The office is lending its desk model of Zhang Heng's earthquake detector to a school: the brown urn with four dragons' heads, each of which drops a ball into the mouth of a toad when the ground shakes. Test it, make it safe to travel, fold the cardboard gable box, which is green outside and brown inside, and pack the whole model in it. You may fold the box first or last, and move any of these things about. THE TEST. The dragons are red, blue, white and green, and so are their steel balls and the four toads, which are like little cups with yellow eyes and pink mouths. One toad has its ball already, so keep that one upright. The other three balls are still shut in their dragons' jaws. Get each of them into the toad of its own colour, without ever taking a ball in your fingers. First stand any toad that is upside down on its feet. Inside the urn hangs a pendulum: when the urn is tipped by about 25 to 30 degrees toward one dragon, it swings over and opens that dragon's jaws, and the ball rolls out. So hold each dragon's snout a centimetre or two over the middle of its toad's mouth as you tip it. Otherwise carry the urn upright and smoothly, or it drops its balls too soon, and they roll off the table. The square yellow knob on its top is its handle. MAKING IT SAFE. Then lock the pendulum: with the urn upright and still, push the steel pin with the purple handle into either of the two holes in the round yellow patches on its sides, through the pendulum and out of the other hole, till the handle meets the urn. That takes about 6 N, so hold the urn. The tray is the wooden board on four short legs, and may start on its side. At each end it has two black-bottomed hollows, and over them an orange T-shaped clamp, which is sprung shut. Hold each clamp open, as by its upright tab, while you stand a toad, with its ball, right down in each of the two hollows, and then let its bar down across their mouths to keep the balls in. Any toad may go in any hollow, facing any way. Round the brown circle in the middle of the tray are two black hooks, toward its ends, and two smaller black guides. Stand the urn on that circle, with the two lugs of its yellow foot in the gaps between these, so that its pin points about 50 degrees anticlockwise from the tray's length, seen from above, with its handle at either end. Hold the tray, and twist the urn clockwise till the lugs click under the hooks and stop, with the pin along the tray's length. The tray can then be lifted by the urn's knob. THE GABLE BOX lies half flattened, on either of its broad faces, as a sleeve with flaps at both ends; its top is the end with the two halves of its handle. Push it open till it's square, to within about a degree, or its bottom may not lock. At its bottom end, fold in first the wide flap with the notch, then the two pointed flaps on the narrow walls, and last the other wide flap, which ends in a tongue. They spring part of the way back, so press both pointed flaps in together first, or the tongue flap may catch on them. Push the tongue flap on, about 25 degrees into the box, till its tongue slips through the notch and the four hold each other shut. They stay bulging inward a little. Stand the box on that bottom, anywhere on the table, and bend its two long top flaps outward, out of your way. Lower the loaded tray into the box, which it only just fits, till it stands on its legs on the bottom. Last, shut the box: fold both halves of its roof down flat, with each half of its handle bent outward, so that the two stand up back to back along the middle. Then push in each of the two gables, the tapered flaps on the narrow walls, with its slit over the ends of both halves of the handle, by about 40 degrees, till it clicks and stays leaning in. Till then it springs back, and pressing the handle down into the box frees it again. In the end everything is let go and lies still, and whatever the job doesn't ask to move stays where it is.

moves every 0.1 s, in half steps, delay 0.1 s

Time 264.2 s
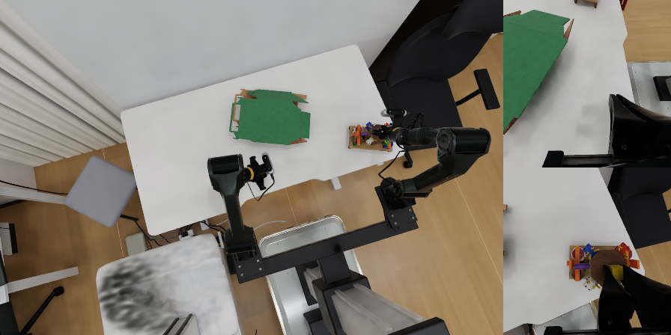C578 R636782346501590543600501494022 L519791307558577528537506407000

R499502506502500501521 L518494541492468532500
R500504500 L518492541493464530500
R500478487 L517490545494462523500
R500450476498506504500 L517490543493462519500
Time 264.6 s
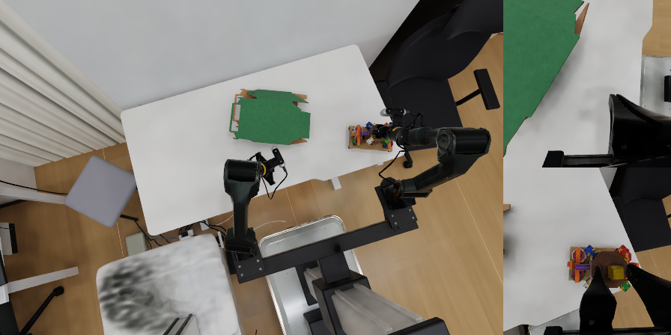C578 R636781347501589545600501498045 L523790312538587531549510414000

R499448469495504502500 L513490534494468513500
R487464470493498501500 L515490535495466511500
R476476480495490497500 L516490538494462508500
R461490504501478494500 L519488540492458507500
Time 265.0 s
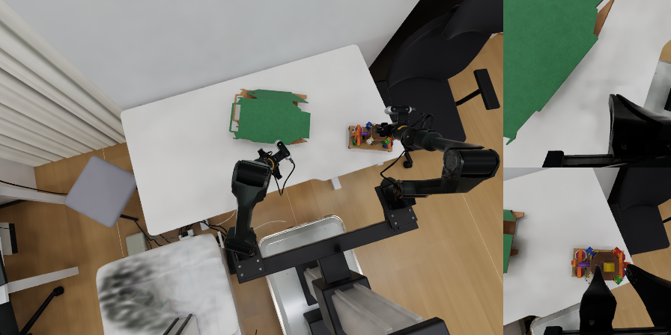C578 R635772346499588548600501500045 L525789317524591533563512423000

R447504524503470493500 L522488539491456505500
R439512542510464493500 L521490536488454503500
R433516550512462497500 L521492532487454500500
R431518554513462500500 L519498526485456500500
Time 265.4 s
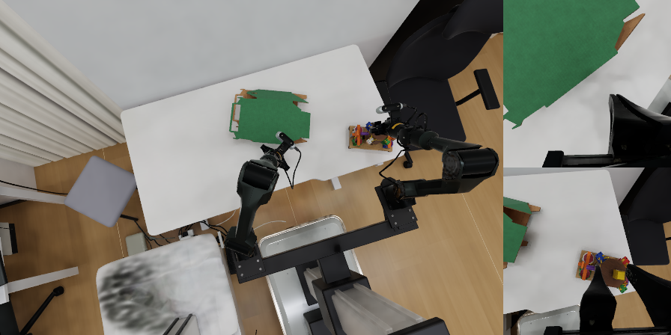C578 R628771350493586551598496519045 L528787323512593534580511440000

R428520555514464504500 L518502519483460499500
R446518541508474506500 L514504513487472499500
R445520538507476510500 L515502511488472497500
R439524542506474511500 L516502514488470497500
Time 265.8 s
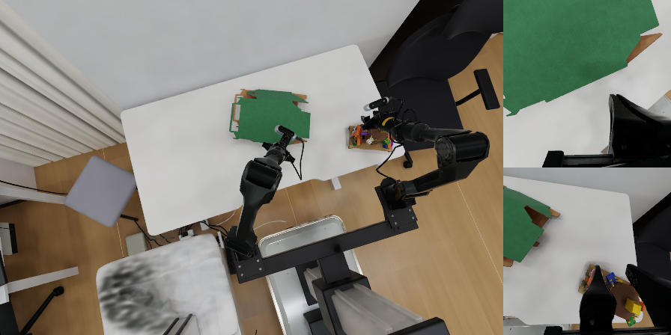C578 R618773359482581556592493539045 L529786327506595530590508457000

R446524537504478511500 L516502514488472497500
R443528538502478514500 L512504508493482497500
R440532540503476517500 L511506501496492498500
R447532535501478516500 L509506500
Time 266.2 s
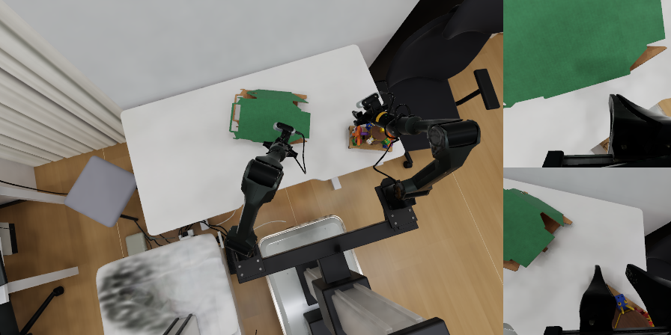C578 R610775366470577556585495553045 L530785329504596527595505469000

R444536536501476518500 L507506499
R442540539499476522500 L507506499
R454538532498480519500 L507506499
R454542534497478521500 L506506501
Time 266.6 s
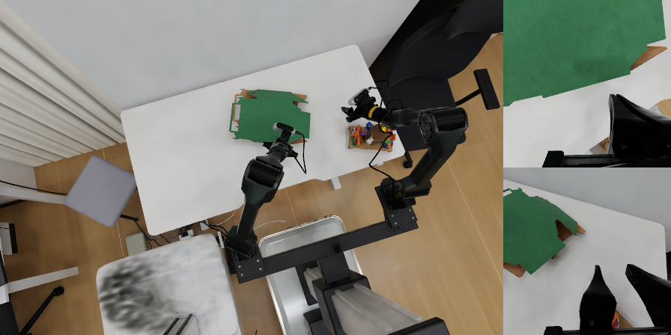C578 R600780373454572552575500566045 L530786329504596526595504470000

R450546536496476522500 L504502502
R461540526495482520500
R460544525496478522500
R455550530495474524500
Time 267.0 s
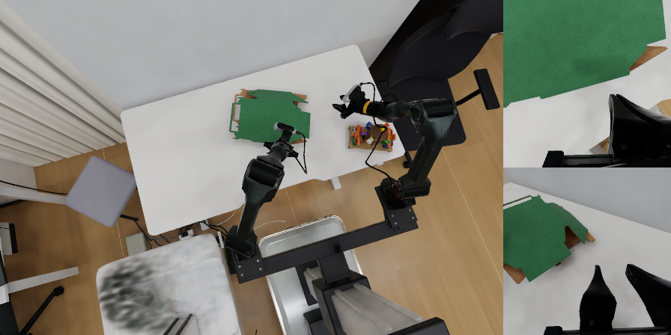C578 R592785379439566545564506577045 L531786329504597526595504469000

R468540523495482520500
R465542519496478518500
R460546525498474519500
R454552534502468521500
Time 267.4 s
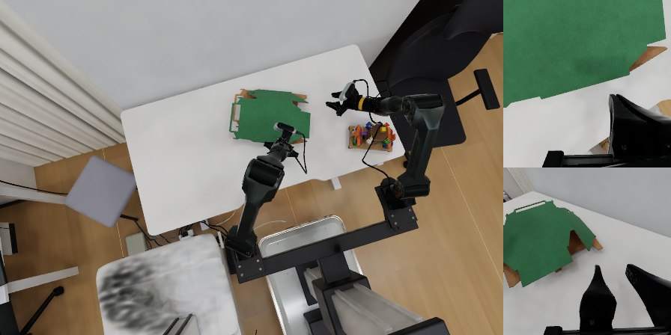C578 R585790385427558537551510586045 L531786329504597526595504469000

R456552528502466521500
R472540513498478514500
R477536511499480513500
R477534511500480509500
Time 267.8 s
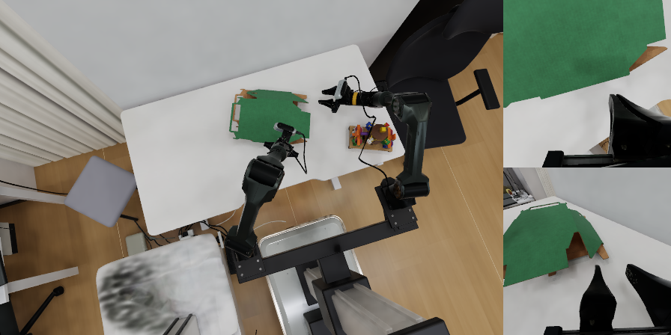C578 R578796390416549524532509594045 L531786329504597526595504469000

R478534514500480509500
R485528504497486505500
R487528500497490505500
R487526500497490505500
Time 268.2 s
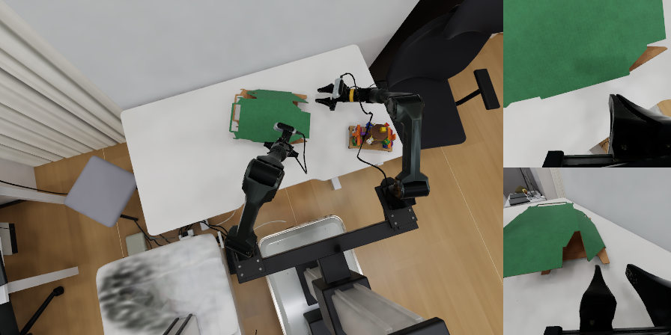C578 R575799394412545517521505598045 L531786329504597526595504469000

R486526502497490505500
R487526500496490505500
R486526498496490505500
R486526498497492503500
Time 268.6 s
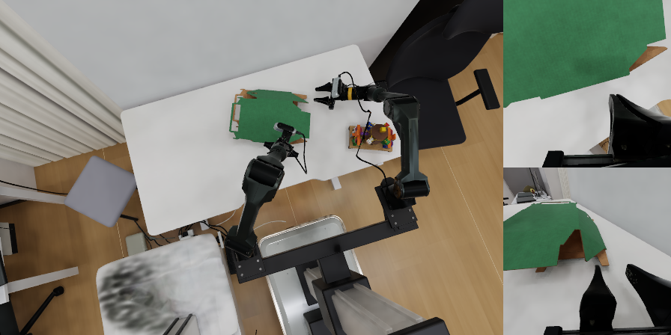C578 R573801396410542513514501599045 L531786329504597526595504469000

R486524496497494503500
R490520493493496501500
R493518490490498502500
R495516491490502502500
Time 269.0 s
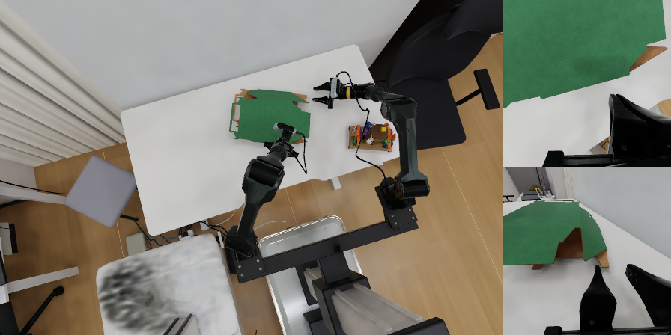C578 R572802397409541509510498600045 L531786329504597526595504469000

R495516491490502502500
R497516492490502502500
R497514492493502501500
R497506497
